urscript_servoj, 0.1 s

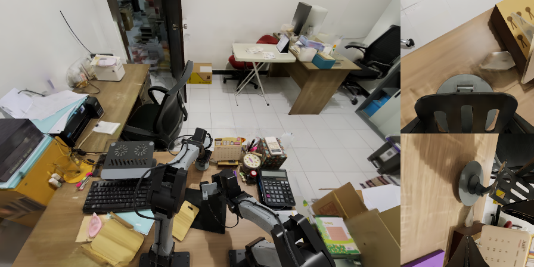R joints 24 76 27 14 1 -88, 330 -41 94, 76 31 -58, 55 19 81, 0. L joints -19 115 88 -35 5 9, 462 9 91, 42 -23 -88, -48 -88 1, 58. Camera -63 52 849, 68 -3 -74, -3 -100 1
servoj([0.4127, 1.3216, 0.4635, 0.2402, 0.0192, -1.5313]) # right
rq_move(255) # right
servoj([-0.3242, 2.0148, 1.5371, -0.6046, 0.0853, 0.1484]) # left
rq_move(104) # left

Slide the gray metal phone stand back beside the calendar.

servoj([-0.3223, 2.0260, 1.5640, -0.6140, 0.0307, 0.0436]) # left
rq_move(209) # left
